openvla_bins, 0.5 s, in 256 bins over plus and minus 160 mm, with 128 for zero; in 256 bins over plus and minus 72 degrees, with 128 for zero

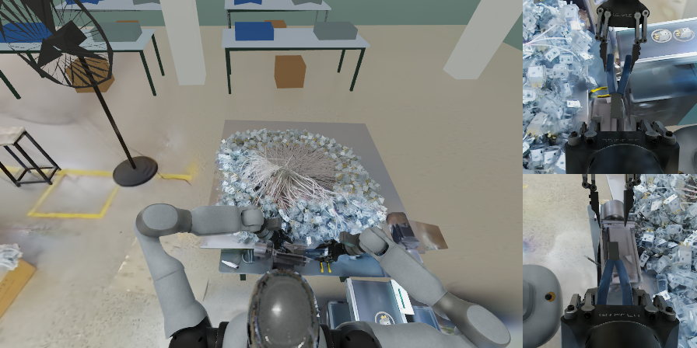R 252 364 1127, -55 40 73, 22 -78 59, 51. L 135 334 1123, 60 54 58, -12 79 -60, 44. Camera 1280, 2 -69 -72

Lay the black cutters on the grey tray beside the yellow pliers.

174 173 106 136 126 170 28 45 158 135 131 123 140 111
